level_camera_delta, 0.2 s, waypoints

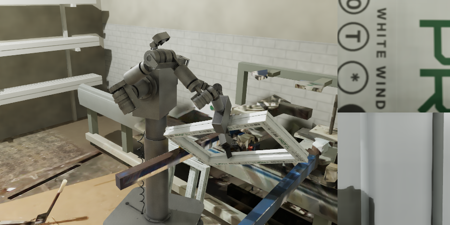R 280 566 1359, 36 76 54, 29 -64 71, 52. L 377 869 1595, 5 40 -91, -67 -66 -33, 63. Base. Camera 1840, 0 34 94, 100 0 0

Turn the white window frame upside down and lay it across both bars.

R500506498503502499459 L506498505503502499460 B500500500
